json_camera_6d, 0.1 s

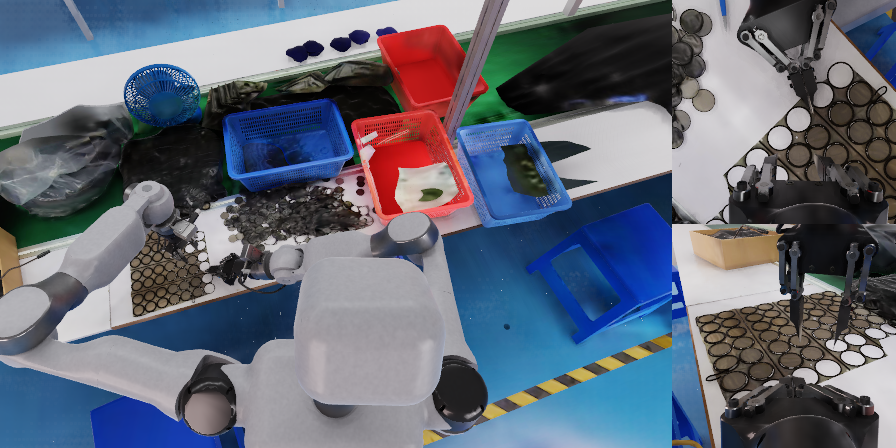R -388 141 1204, -88 12 45, 13 -86 49, 0. L -429 92 1201, 0 48 87, -46 78 -43, 41. Camera 1131, 1 -49 -87
{"right": {"position": [-0.388, 0.141, 1.204], "rotation": [-0.450, -0.487, -0.748, 0.128, -0.865, 0.486], "gripper": 0.000}, "left": {"position": [-0.429, 0.092, 1.201], "rotation": [0.886, 0.404, -0.227, -0.463, 0.776, -0.428], "gripper": 0.041}}

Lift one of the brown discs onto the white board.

{"right": {"position": [-0.386, 0.144, 1.206], "rotation": [-0.462, -0.487, -0.741, 0.128, -0.863, 0.488], "gripper": 0.000}, "left": {"position": [-0.434, 0.097, 1.208], "rotation": [0.887, 0.403, -0.224, -0.461, 0.775, -0.433], "gripper": 0.040}}
